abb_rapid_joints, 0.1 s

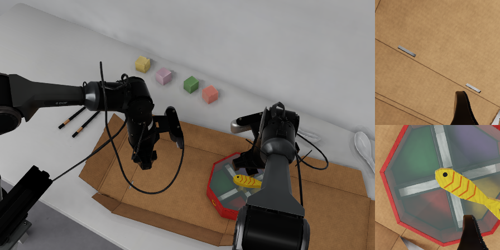R joints 14 96 -72 2 61 -30, 339 -204 137, 15 8 -98, 69 -72 5, 43. L joints -42 105 -78 1 67 7, 261 59 107, 1 0 -100, -77 -63 0, 45. Camera -201 -297 984, 54 28 -79, 46 -89 0
T_ROB_R: MoveAbsJ [14.1,95.7,-72.3,1.7,61.2,-30.2], vmax, fine, tool0;
T_ROB_R: g_MoveTo 43.1;
T_ROB_L: MoveAbsJ [-42.0,104.7,-78.1,0.8,67.1,7.0], vmax, fine, tool0;
T_ROB_L: g_MoveTo 45.4;

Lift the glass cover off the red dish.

T_ROB_R: MoveAbsJ [14.7,98.1,-73.4,2.5,62.2,-42.3], vmax, fine, tool0;
T_ROB_R: g_MoveTo 43.9;
T_ROB_L: g_MoveTo 45.7;
